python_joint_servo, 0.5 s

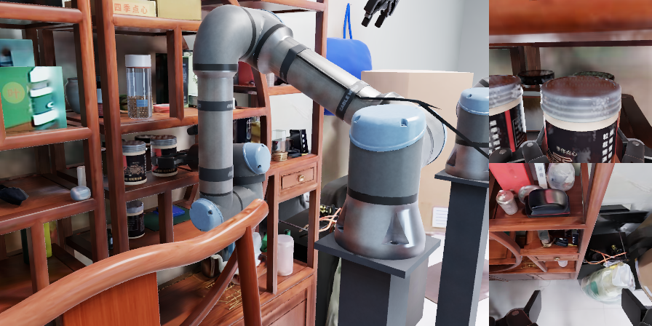R joints -73 -53 -113 -77 81 16, 374 -375 415, 49 -2 -87, -3 -100 1, 88. L joints -85 -152 -118 83 97 -1, 661 262 44, 97 21 -11, 21 -98 0, 70. Camera -292 985 311, 65 -73 -23, -75 -67 0
right.servo_j([-1.272, -0.922, -1.964, -1.337, 1.407, 0.275])
right.gripper.move(0.088)
left.servo_j([-1.484, -2.646, -2.055, 1.448, 1.691, -0.021])
left.gripper.move(0.070)

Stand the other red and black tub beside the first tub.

left.servo_j([-1.483, -2.649, -2.053, 1.451, 1.691, -0.021])
left.gripper.move(0.084)
